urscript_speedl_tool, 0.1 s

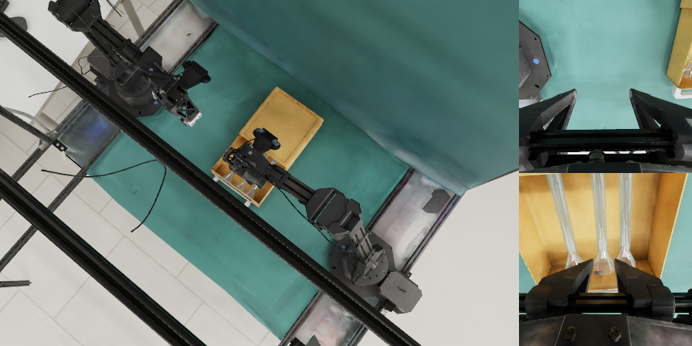R -37 1424 300, 1 100 -7, 78 -5 -62, 26. L -239 1330 476, 0 100 -1, 77 -1 -64, 65. Camera 1509, 0 98 21, 100 0 0

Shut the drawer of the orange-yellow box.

speedl(in_tool([-0.080, -0.005, -0.011, -0.01, 0.03, -0.06]), a=5) # right
rq_move(155) # right
speedl(in_tool([0.000, 0.000, 0.000, 0.00, 0.00, 0.00]), a=5) # left
rq_move(2) # left
